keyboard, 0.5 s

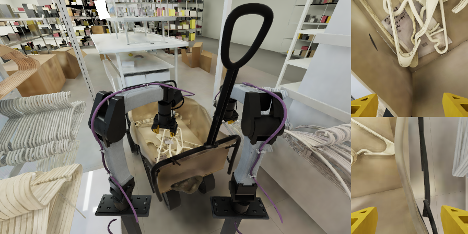R 255 491 677, 6 95 31, 96 -14 23, 56. L -59 477 585, -5 99 14, 97 8 -21, 60. Camera 975, -1 55 84, 100 1 0

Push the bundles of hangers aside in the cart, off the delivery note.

R> x1 L> a2 f65 s8 k2 e2 j1 x2
